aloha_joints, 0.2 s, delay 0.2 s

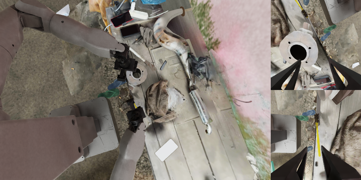R joints -22 -30 58 103 28 -47 67, 410 32 56, 0 31 -95, 100 9 3, 40. L joints 15 62 -37 -114 -29 10 79, 437 288 145, 5 -10 -99, -88 46 -9, 80. Camera 411 32 965, 4 14 -99, 96 -28 0
[0.258, 1.074, -0.646, -1.994, -0.508, 0.177, 1.371, 0.88, -0.392, -0.528, 1.016, 1.799, 0.488, -0.825, 1.163, 0.45]

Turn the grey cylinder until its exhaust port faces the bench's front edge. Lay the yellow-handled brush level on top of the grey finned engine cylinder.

[0.356, 1.032, -0.741, -1.953, -0.590, 0.060, 1.473, 0.88, -0.487, -0.481, 1.092, 1.726, 0.572, -0.822, 1.290, 0.45]
